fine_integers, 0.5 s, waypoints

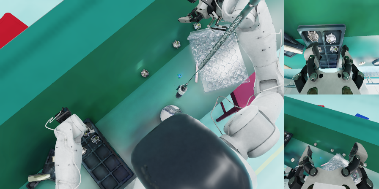R 460 -444 382, 75 31 -58, 38 -93 0, 120. L 397 188 62, 0 0 -100, -3 -100 0, 67. Camera 184 14 1335, 13 -11 -98, -66 -75 0
46042,-44367,38239,-25971,-5151,-13396,12020,39665,18846,6196,-31392,517,-61,6673

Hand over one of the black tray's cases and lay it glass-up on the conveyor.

46042,-44367,38239,-25971,-5151,-13396,12020,39825,18846,5484,-31365,504,-121,4110
